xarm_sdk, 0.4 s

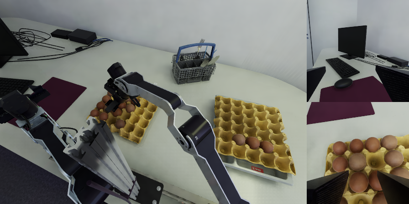R 259 249 98, 8 56 -83, 99 -15 -1, 49. L 89 539 225, 34 94 -2, 94 -34 2, 88. Camera -61 -66 627, 58 22 -79, 35 -94 0
right.set_servo_cartesian([259.1, 248.8, 97.9, -179.1, -34.2, 80.7])
right.set_gripper_position(475)
left.set_servo_cartesian([88.6, 539.1, 225.4, 125.3, -88.4, 124.9])
left.set_gripper_position(850)

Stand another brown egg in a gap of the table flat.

right.set_servo_cartesian([380.3, 110.2, 137.1, -178.3, -35.6, 65.3])
right.set_gripper_position(478)
left.set_servo_cartesian([88.6, 539.1, 225.4, 125.4, -88.5, 124.7])
